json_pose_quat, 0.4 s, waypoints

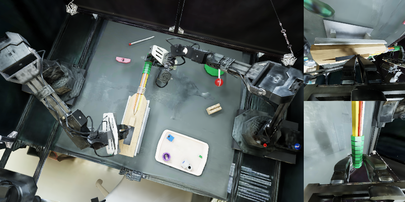R 180 78 116, -5 70 -71, -3 71 70, 30. L -138 75 136, 41 -36 -84, 89 35 28, 0. Camera -204 -40 936, 24 7 -97, 26 -97 0
{"right": {"position": [0.180, 0.078, 0.116], "rotation": [0.016, 0.024, -0.925, -0.380], "gripper": 0.030}, "left": {"position": [-0.138, 0.075, 0.136], "rotation": [0.283, 0.569, 0.772, -0.027], "gripper": 0.000}}

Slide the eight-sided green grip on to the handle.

{"right": {"position": [0.169, 0.077, 0.116], "rotation": [0.017, 0.023, -0.925, -0.379], "gripper": 0.000}, "left": {"position": [-0.139, 0.075, 0.136], "rotation": [0.283, 0.569, 0.771, -0.027]}}
